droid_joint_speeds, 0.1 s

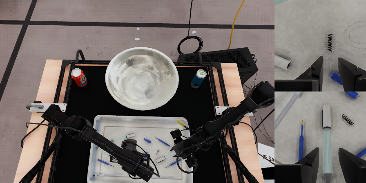R joints 33 85 32 3 5 6, -177 -164 36, -27 57 -77, 90 44 1, 25. L joints -30 143 127 -81 -11 -116, -195 48 34, 24 1 -97, -7 -100 -3, 18. Camera -307 12 1024, 43 1 -90, 2 -100 0

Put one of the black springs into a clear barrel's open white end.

[-0.03, 0.12, 0.02, 0.09, -0.02, -0.02, 0.69, 0.02, -0.13, -0.39, 0.27, 0.00, 0.02, 0.79]
